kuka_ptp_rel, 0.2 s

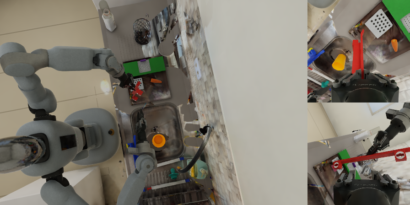R joints 37 47 -77 98 29 26 -25, 480 85 265, 6 93 -36, 44 30 85, 41. L joints 80 68 -18 -109 57 -13 -40, 478 222 242, 34 -43 -84, 68 72 -10, 7. Camera 537 16 1456, 3 9 -100, 98 -19 1

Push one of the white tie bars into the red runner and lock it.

R: PTP_REL {A1 1.84, A2 -1.02, A3 -1.16, A4 -1.14, A5 -1.22, A6 2.54, A7 -4.93}
R: GRIP(35.6)
L: PTP_REL {A1 -0.37, A2 -1.07, A3 -0.98, A4 -3.01, A5 0.50, A6 7.33, A7 7.24}
L: GRIP(0.0)
